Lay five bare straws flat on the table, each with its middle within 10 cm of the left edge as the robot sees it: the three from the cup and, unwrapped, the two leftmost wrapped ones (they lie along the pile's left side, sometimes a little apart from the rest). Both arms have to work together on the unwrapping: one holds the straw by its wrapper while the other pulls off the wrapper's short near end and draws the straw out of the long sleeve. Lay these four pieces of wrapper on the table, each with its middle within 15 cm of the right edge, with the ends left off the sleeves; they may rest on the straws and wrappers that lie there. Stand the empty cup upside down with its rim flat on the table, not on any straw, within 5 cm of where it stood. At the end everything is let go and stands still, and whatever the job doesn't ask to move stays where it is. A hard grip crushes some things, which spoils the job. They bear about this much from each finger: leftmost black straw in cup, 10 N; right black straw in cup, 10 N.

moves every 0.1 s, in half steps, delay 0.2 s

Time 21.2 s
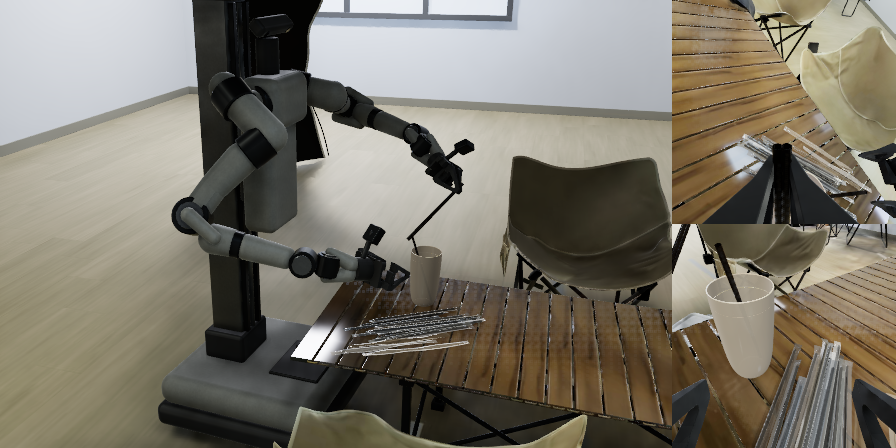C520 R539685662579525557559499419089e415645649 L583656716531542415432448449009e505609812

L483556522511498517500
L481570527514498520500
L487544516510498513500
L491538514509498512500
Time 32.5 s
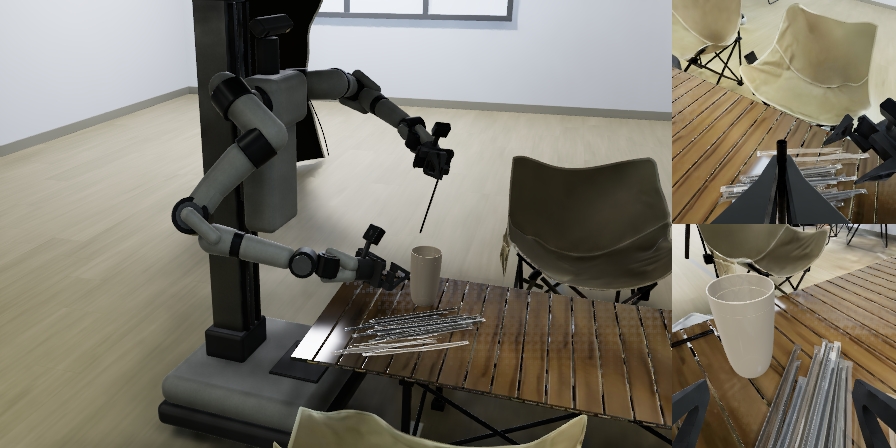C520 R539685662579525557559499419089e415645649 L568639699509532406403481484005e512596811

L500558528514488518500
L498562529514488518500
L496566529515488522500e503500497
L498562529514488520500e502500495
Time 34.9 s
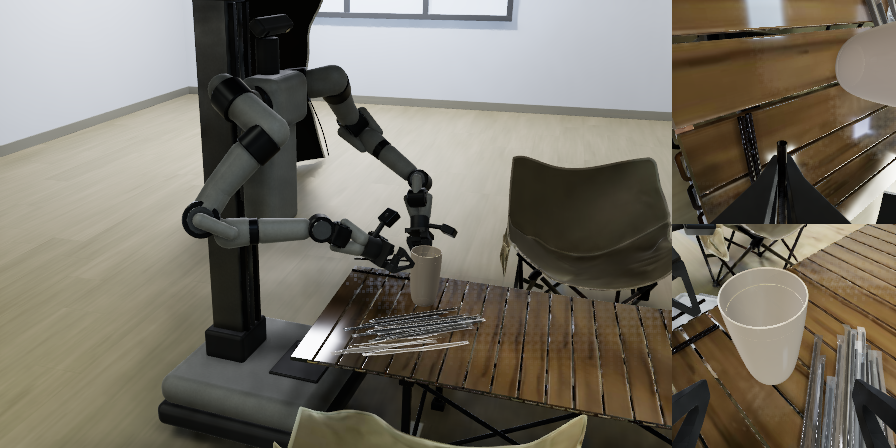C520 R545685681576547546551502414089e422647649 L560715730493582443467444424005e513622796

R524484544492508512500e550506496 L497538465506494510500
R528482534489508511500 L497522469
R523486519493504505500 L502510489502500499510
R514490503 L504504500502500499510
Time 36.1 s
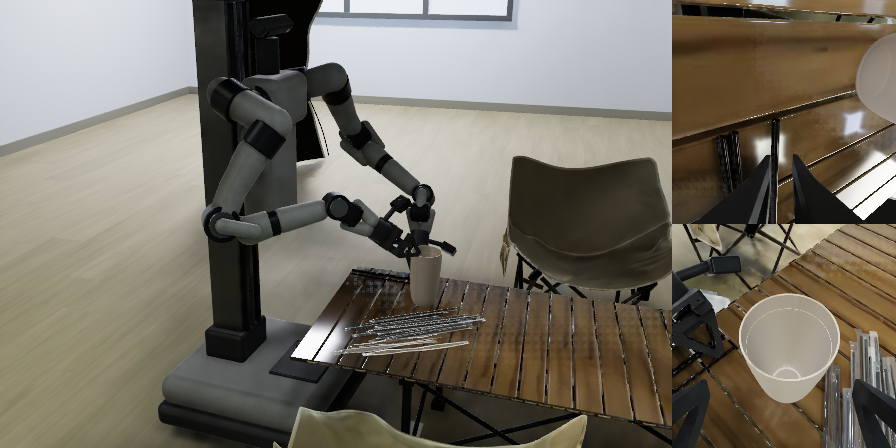C520 R549683690573557538545501411089e432649650 L557718724487582444476443422014e514627791

R502502495e508490482 L501482540491492495500
Re508488477 L486492536491494499500
L491482525482490498500
R498496507 L492482533484490498500
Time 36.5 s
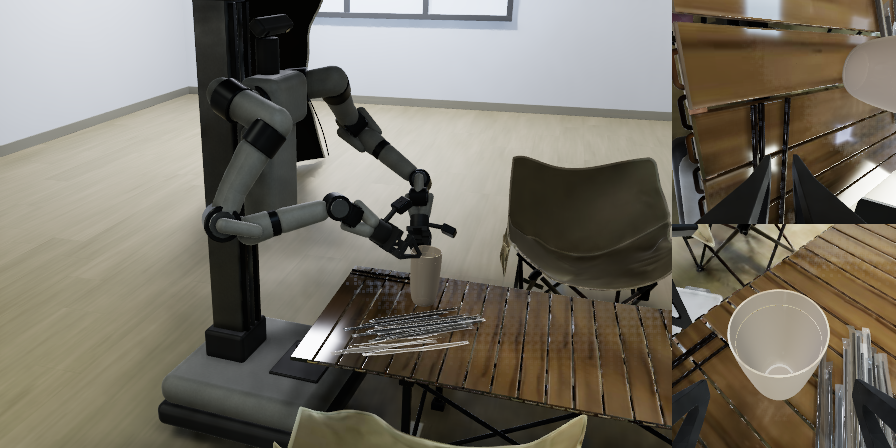C520 R550683687573558535544499410089e432649649 L559712731494578437478438425014e511620800

R497498510 L501492530494494496500
R498498507 L497492519493496498500
R499496509e505490485 L499486513490494497500
R498496507e507488480 L498488518493494498500
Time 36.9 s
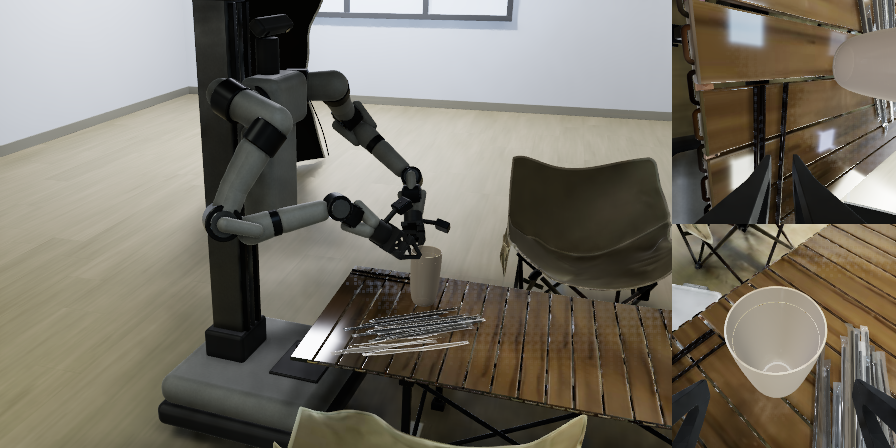C520 R550683687573558535544499410089e433648647 L557710736498572430481431430014e508616805

R500498504 L501490519493496498500
R500498504 L501490514492496497500
R499498509 L501490514492494497500
R499498509 L499490513493496498500
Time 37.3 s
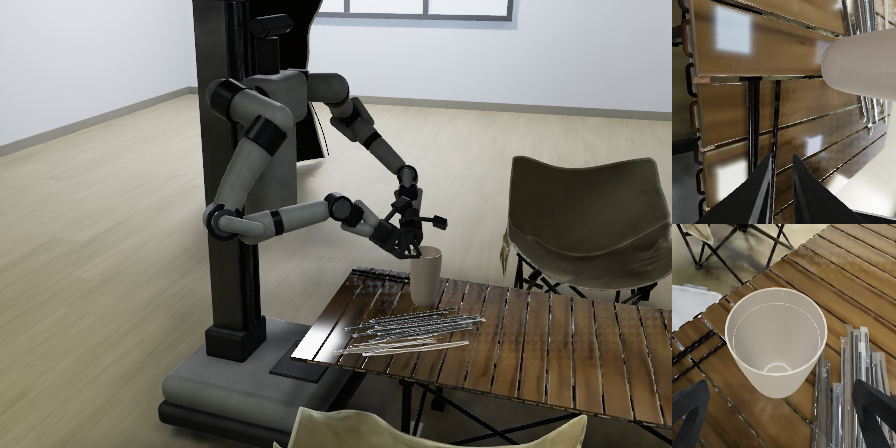C520 R550683687573558535544498410089e434646645 L557708738502568426483428433014e507614808

R498498507e506492487 L500494511
R500498506e506492487 L504496505
R500498504 L506496500
R500498506 L506496500
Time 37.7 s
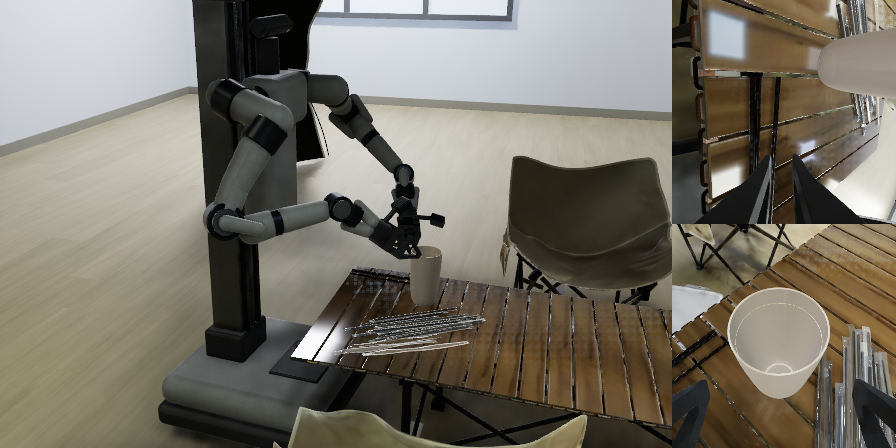C520 R550683688573558536544499410089e434646644 L556707740503566425484426435014e506612809

R498498507 L504496500
R498498507 L506496500
R498498507 L506496500
R500498506 L504496500
R498498507 L504496500
R500500504 L506496500
R498500505 L504496500
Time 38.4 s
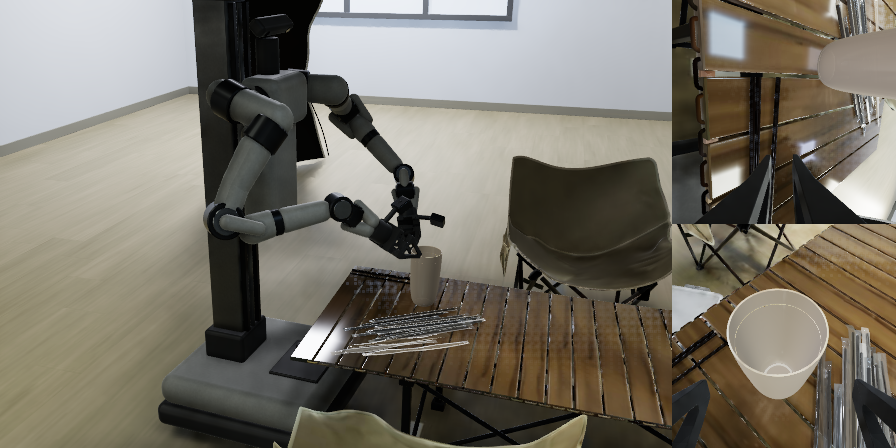C520 R550683688573558536544499410089e434645643 L556707740503566425484426435014e506612809

R498500505 L504496500
R500498504 L504496500
R500498506 L504496500
R500498504 L504496500
R500498504 L504496500
R500498504
R500498504
R500498504
R500498504
R500498504
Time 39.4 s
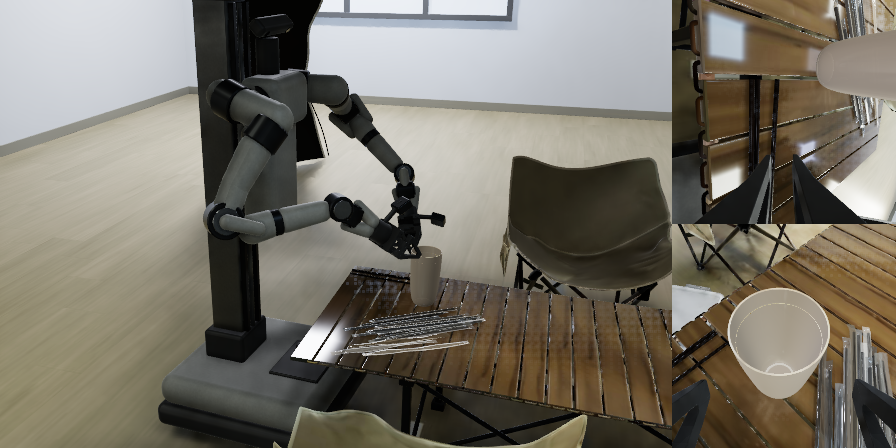C520 R550683688573558536545499411089e434645643 L557706740504565424484426435014e506612809

hold
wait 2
R524516512
R547532522
R541524516
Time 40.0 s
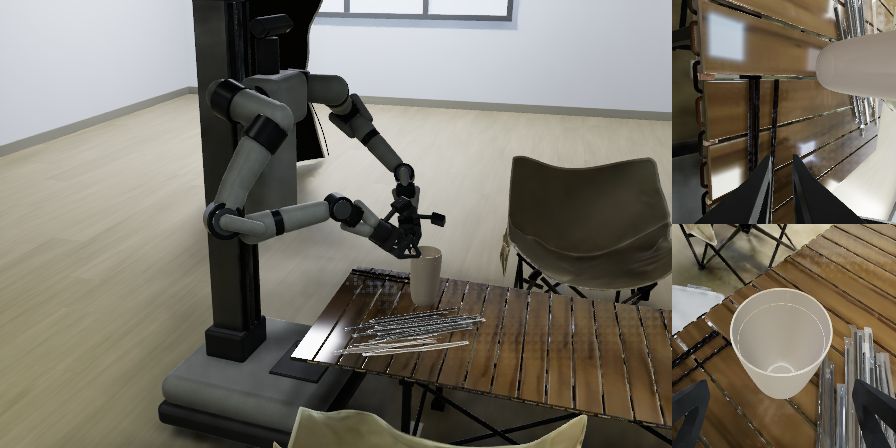C520 R550684689573558536545500411089e435646644 L557706740504565424484426435014e506612809

R541514516
R547524522
R544532524
R538520520
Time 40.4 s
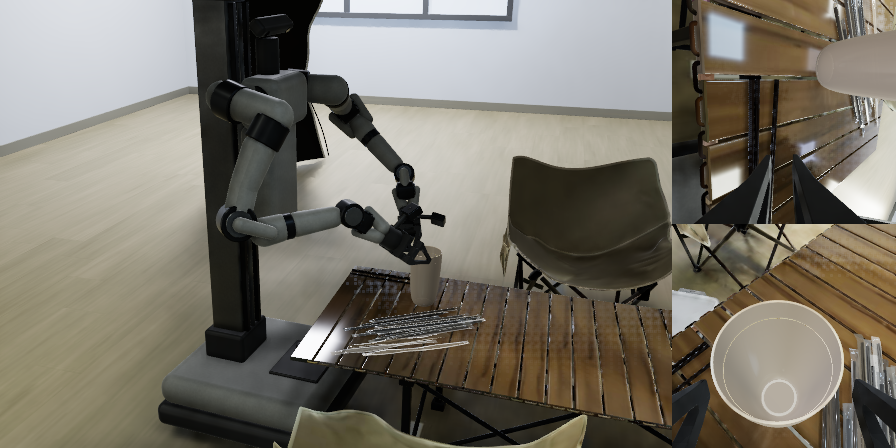C520 R558690692573558536544499410089e442648648 L557706740504565424484426435014e506612809

R523506510501500497485
R508500503499500498485
R501500502500498500492
R500502500500498500493
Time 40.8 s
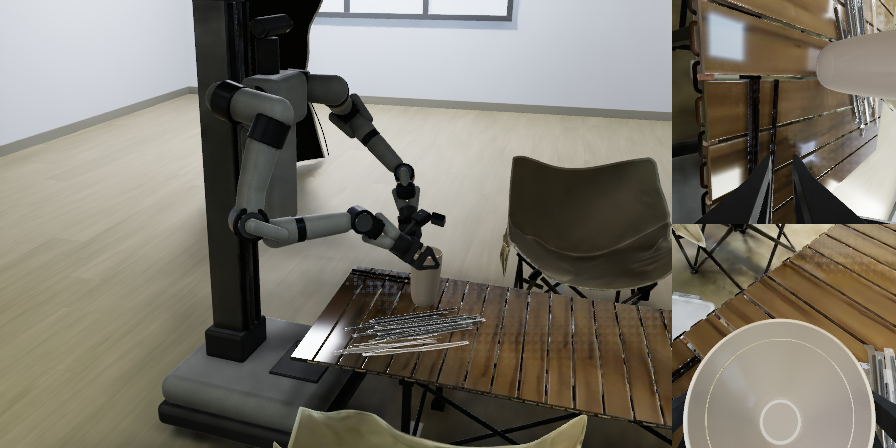C520 R564694695574558536544500410082e448650652 L557706740504565424484426435014e506612809

R500500500500498500493
R502472499
R504448499502500499490
R515450488516504498490 L501500497
R521474477527510498490
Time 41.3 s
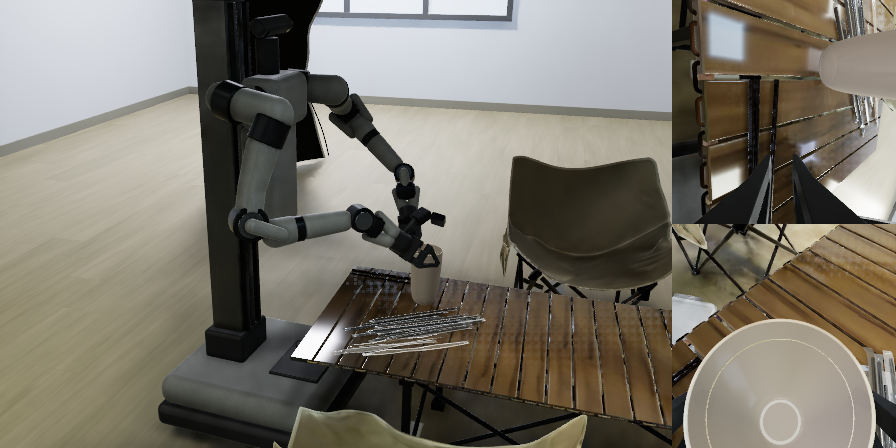C520 R564689696574557537544501410081e448650652 L557706740504565424484426435014e506612809

R526496466532512500490 L508498493497498499500
R521504483539510500490 L515496488495496498500
R523500482539510500490 L527490481489492498540
R527498475539512500490 L532486472484490498540
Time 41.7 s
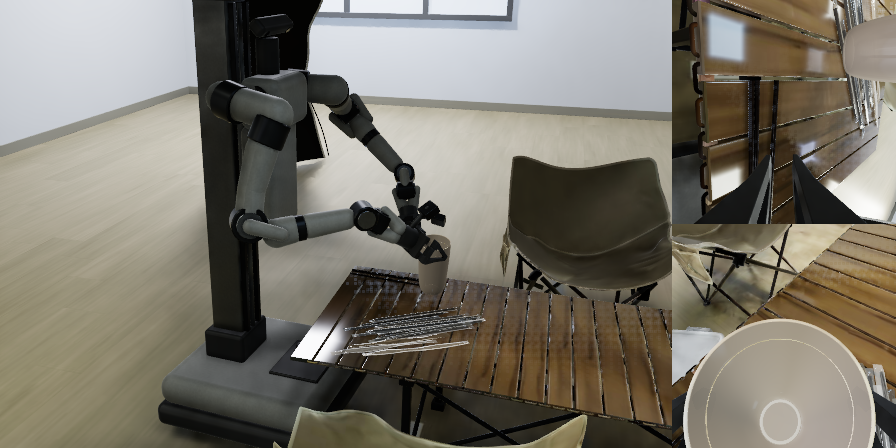C520 R568685690577549541539516409081e448651653 L557706740504565424484426435014e506612809

R527496476538512498490 L544482465481488495540
R527496476538512498490 L552478458478486494540
R525498477540512497490 L558476456476484494532
R527496475540512497490 L557476454474484495516
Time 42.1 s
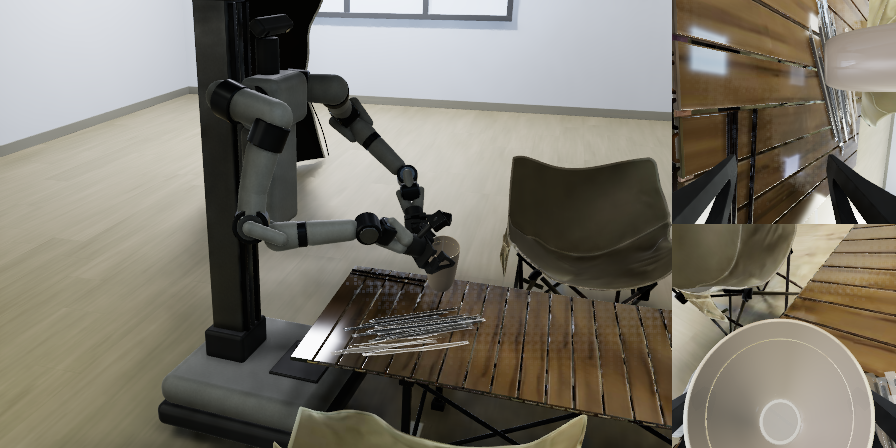C520 R574685685581537546531539413081e449654659 L564703735511556418486419443066e506616807

R527496476538510498490 L557476454474484495500
R529494476538510498490 L556476452474486495500
R528492474537512496490 L556474452474486495500
R528492474539512495490 L556474452474484495500
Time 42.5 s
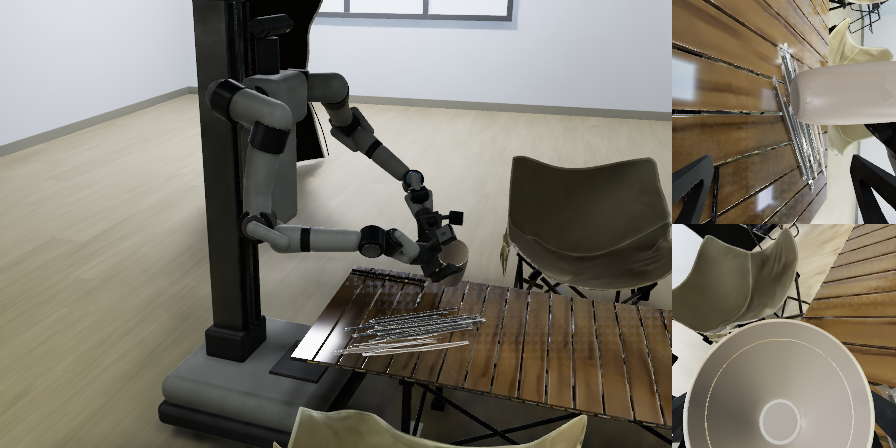C520 R579685680585524547525561425081e452655664 L575698727522541411489411456089e507622802

R528492474539512495490 L556474452474484495500
R530492471538512498490 L556474452474486495500
R531486471537512496490 L556472452474486495500
R532484472538512494490 L558472451476484492500
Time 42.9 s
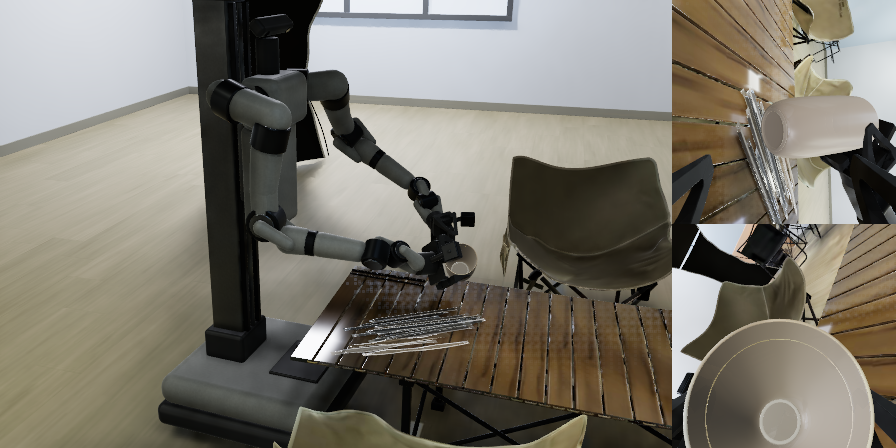C520 R585685674590509543518581444081e458655669 L588693717533522408490404473089e509630794

R529490476539510495490 L556474452476484494500
R529492476538510498490 L554476451476486494500
R520488486523506498490 L533486468486494497500
R519486488520504496490 L529486469488494496500
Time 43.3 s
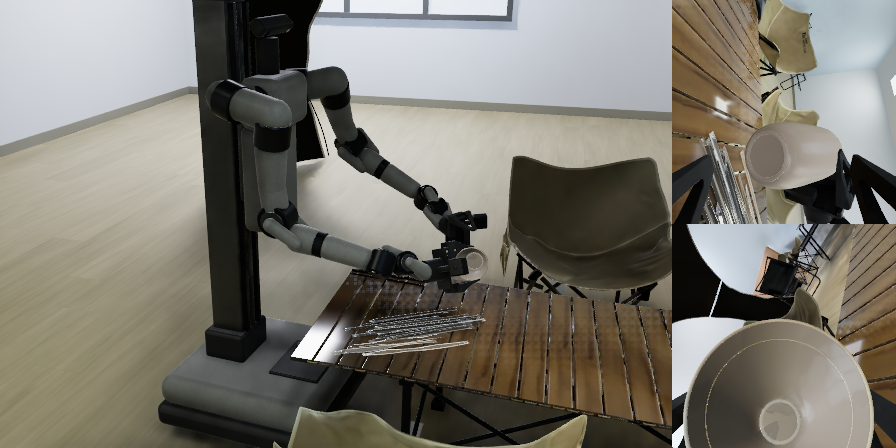C520 R590684668593499536516591462081e464654672 L598688710543507410489401487089e512634785

R518490486525506497490 L531486471488492496500e510514455
R517492483525506497490 L530488467486492497500
R510490494516502496490 L515490473490496497500
R510492494512502497490 L511496479495498498500
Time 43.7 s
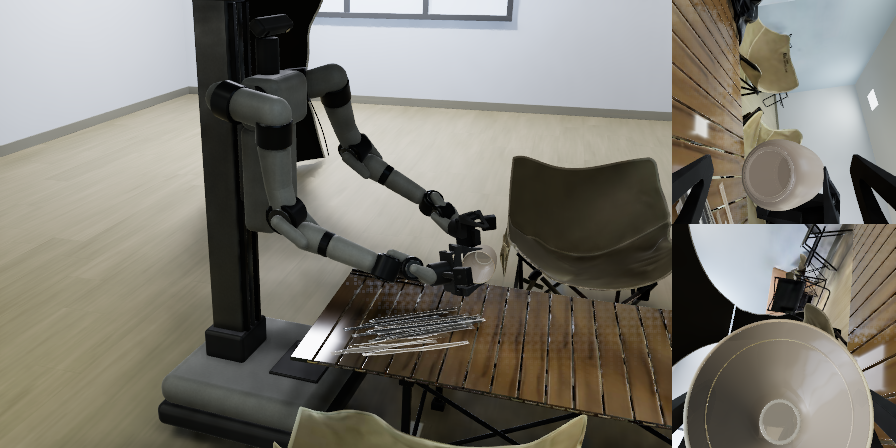C520 R594683665595492530515596478081e470652673 L606684705550495414486401498089e515637777

R510494492512504497490 L515496483495498498500
R510494492514502497490 L516494481493496498500
R508492493512502497490 L514492482493496498500
R508492493509502496490 L511496483
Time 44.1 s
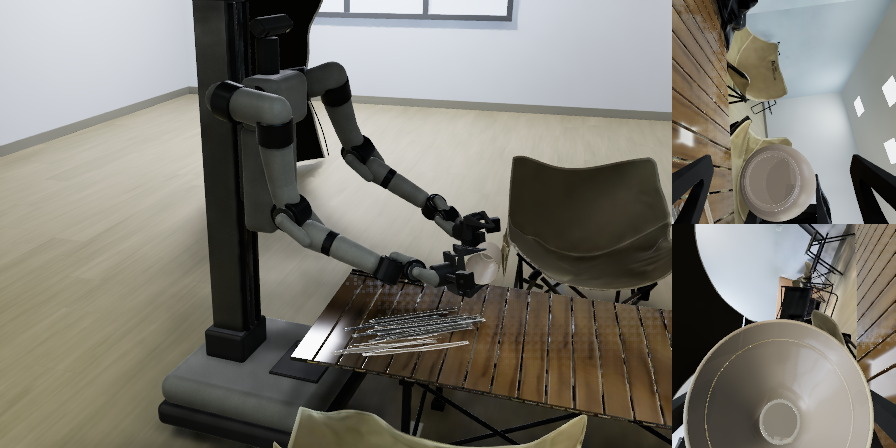C520 R596683663596490527515598485081e472651673 L609683702552491415485401502089e517637772

R507494495509502496490 L509498486497498499500
R506494493510502498490 L512494487495498498500
R505492491510502498490 L511496485
R505494496506500498490 L506498487
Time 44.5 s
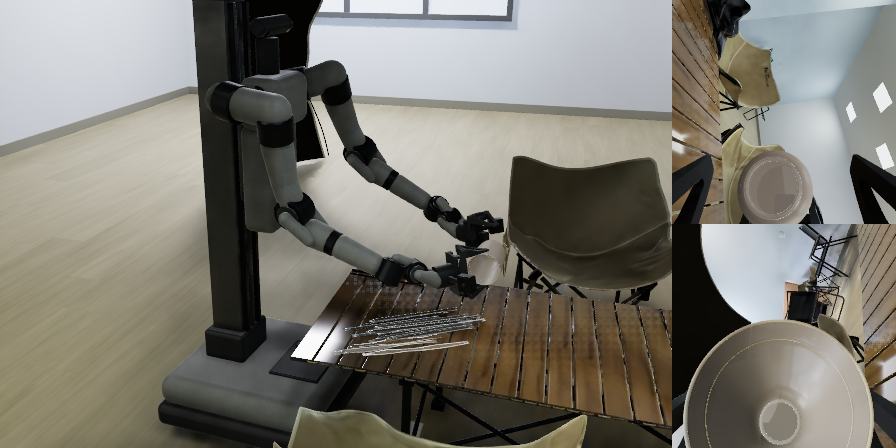C520 R597683662596488524515598490081e474650673 L611682701554487417485401506089e518636769

R503496501 L500498489
R500496500 L498502494
R499496498 L498504494
R500496500 L498504494
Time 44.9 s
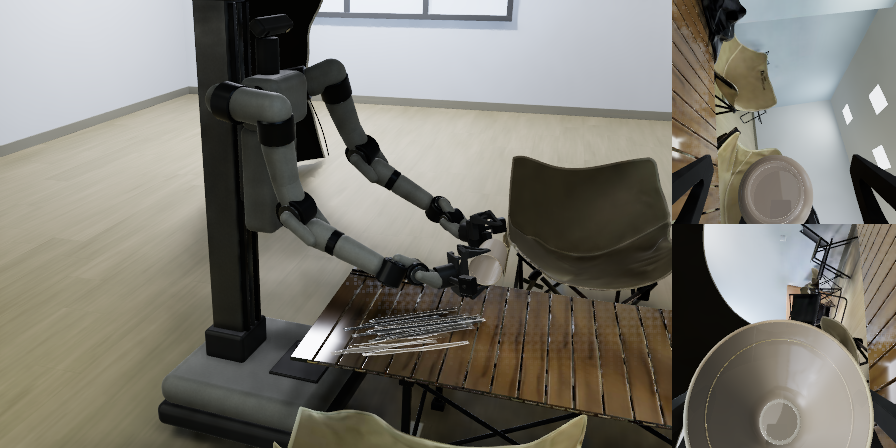C520 R597683661596487524515599492081e475650673 L612681700554486417484401506089e520636767

R500496500 L498502494
L497504493
L497504493
L497502493
L498502494
L498504494
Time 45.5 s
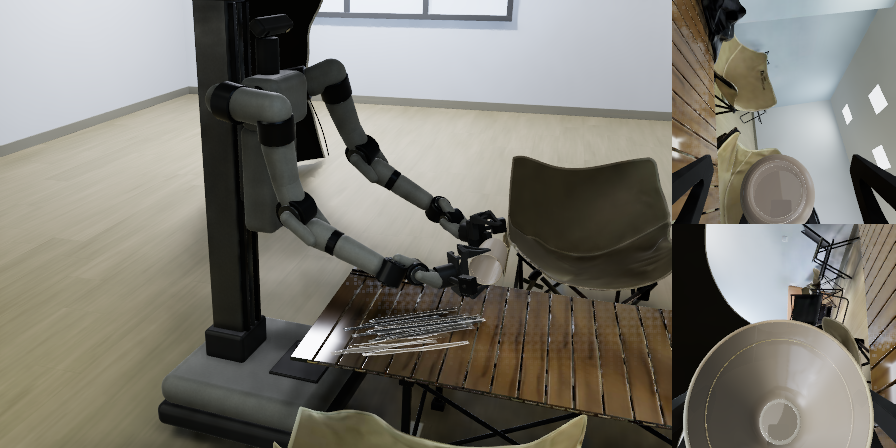C520 R597682661596486524516598492081e475650673 L612681700554486417484401506089e520636767

L498504494
L498504494
L498504494
L498502494
L497502493
L498502494
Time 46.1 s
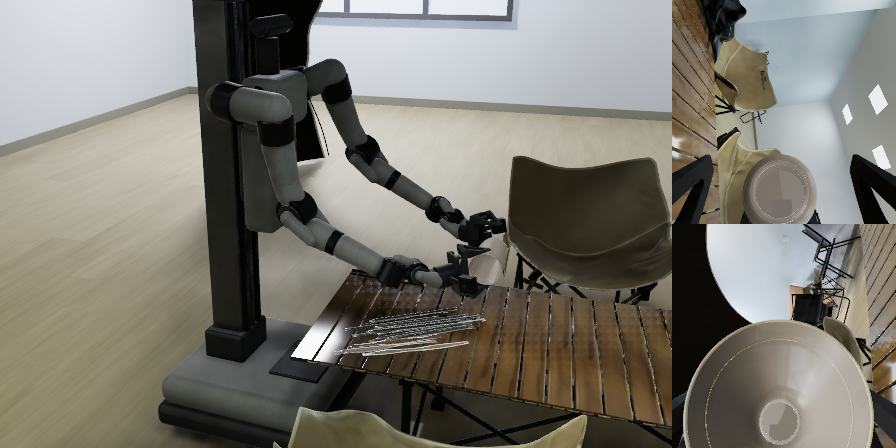C520 R597682661596486524516598492081e475650673 L612681700554486417484401506089e520636767

L498504494
L498504494
L498504494
L498504494
L498504494
L498502494
L499502496
L499502496
L488502468
L477502440
L478502444
L471512443
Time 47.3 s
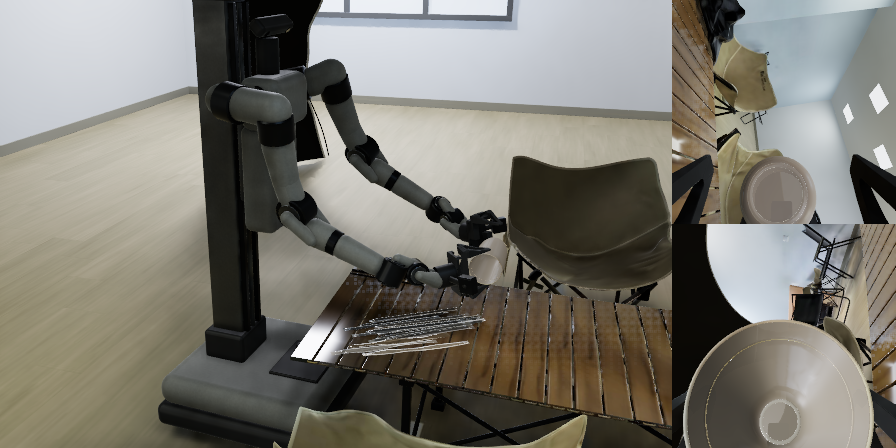C520 R597682662596486524516598492081e475650673 L612679696554485417482402505089e519637766

L476512443
L480506454
L480504454
L485506461
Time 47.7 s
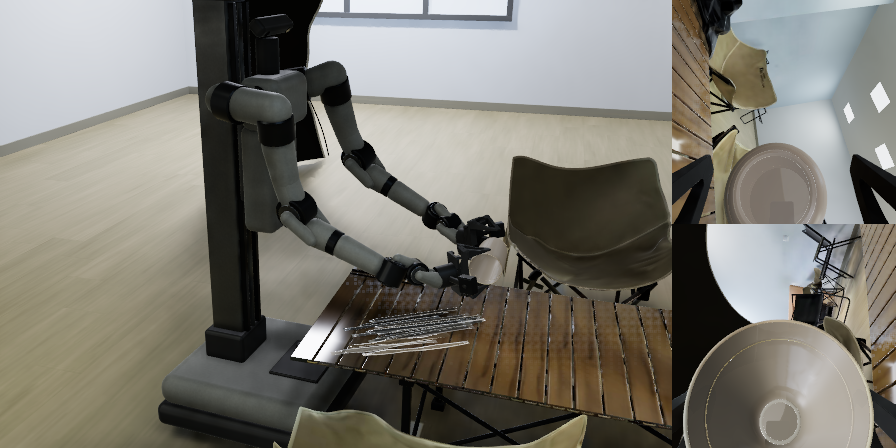C520 R597682662596486524516598492081e475650673 L607680685553485417483402507089e516640763

L486506471
L489506483501500502478e490510491
L496508495503498501478
L493504494500500500488
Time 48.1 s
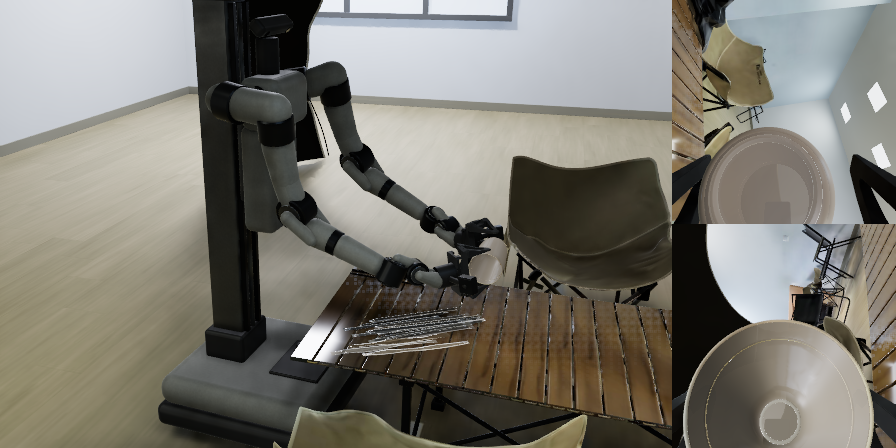C520 R597682662596486524517598493081e475650673 L606681681554486417483402506080e515641761

L494500491500502500494
L494502490500502500494
L494502491500502500494
R499502498501502502514 L494502491500502500504
R499502498501502502509 L494500491
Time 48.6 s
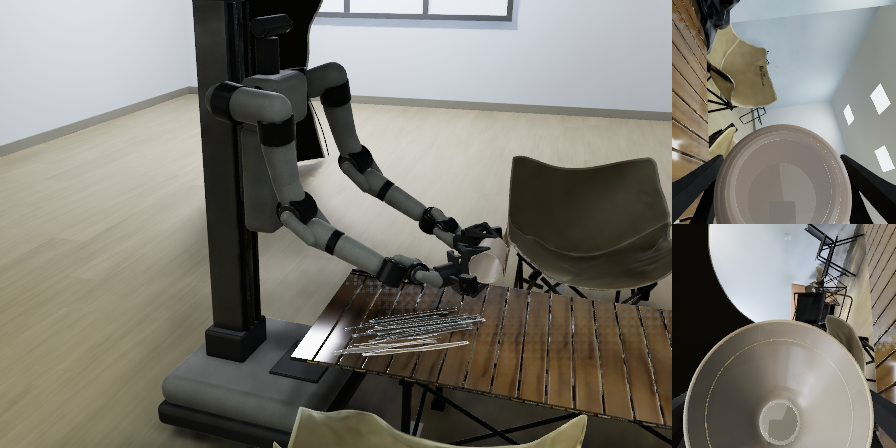C520 R597682662596485525517598493081e475650673 L606681681555486418484402506074e514642761

R500502500500500500507 L494500491
L494502491
L494502491
L495500493
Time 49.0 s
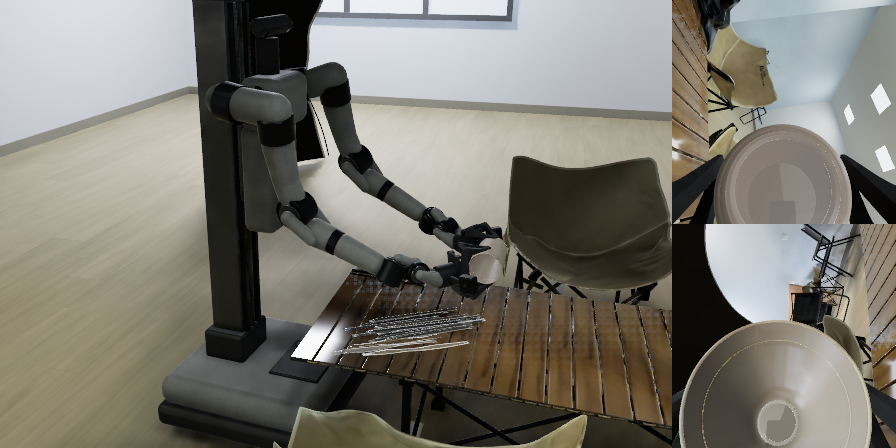C520 R598682662596487524515599493089e475650674 L606681681555486417484402506074e514642761

R494498485 L500500506
R491500476 L505502517
R488500470 L507502523
R492500484 L507502517
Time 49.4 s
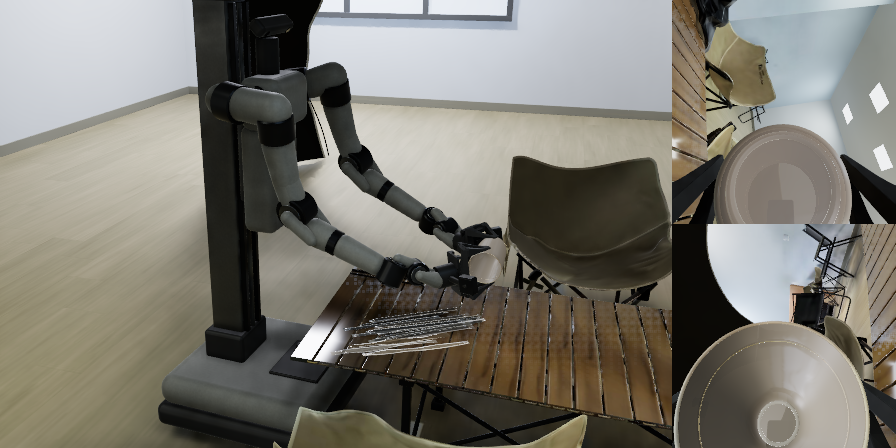C520 R597682661596486524516598493089e475650673 L606681681554485417484402507074e514642761

R494498491 L508500514
R495494493 L505500513
R494496490 L507500517
R493500488 L507500517
